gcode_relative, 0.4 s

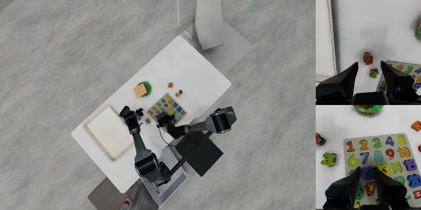R 282 41 29, 51 -8 -86, -15 -99 0, 32. L 400 182 59, 1 -1 -100, 24 -97 1, 59. Camera 290 79 943, 9 -8 -99, -66 -75 0

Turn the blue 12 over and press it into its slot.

T1 G91 G1 X1.4 Y-1.2 Z-0.1 A-0.6 B-0.4 C0.8 S28.2
T2 G91 G1 X0.1 Y-0.1 Z0.3 A0.0 B0.0 C0.0 S60.0
